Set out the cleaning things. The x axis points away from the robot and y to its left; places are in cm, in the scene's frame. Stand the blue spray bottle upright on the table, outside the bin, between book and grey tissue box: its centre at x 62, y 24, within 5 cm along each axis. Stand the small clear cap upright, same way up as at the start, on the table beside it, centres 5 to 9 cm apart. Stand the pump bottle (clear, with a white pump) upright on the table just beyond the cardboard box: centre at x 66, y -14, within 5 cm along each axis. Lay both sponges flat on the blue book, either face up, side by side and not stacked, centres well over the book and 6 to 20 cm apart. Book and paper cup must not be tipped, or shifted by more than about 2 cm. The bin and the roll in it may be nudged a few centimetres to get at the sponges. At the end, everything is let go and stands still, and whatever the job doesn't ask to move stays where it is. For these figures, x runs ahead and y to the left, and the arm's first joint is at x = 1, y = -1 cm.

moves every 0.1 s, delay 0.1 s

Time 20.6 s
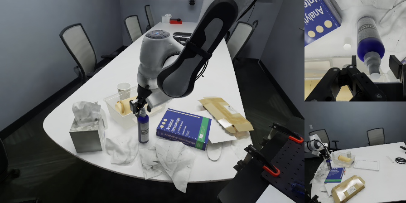C535 R490615391487598516422500437058e574472343

R504473495
R502456496501497501500
R501443497501495502500
R495451505502488504500
R489463512502480506500
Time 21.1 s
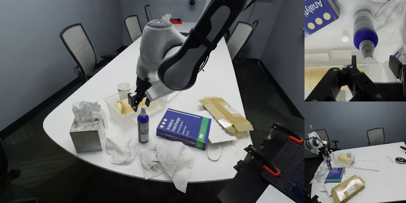C535 R488605391483597518424498435058e577468342

R482479519503475508500
R476488525503473511500
R471494528504472512500
R465497529504472513500
